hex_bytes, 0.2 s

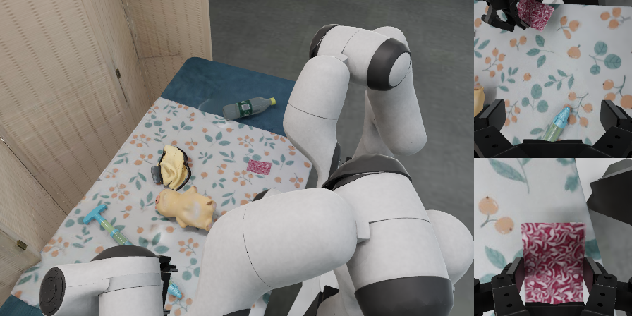R 50 993 309, 0 100 -1, 77 -1 -63, 53. L -157 828 230, 38 89 25, -15 33 -93, 85. Camera 1068, 0 80 60, 100 0 0

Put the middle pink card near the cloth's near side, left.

7D98158907FB7FC7E7803800800800800800800002
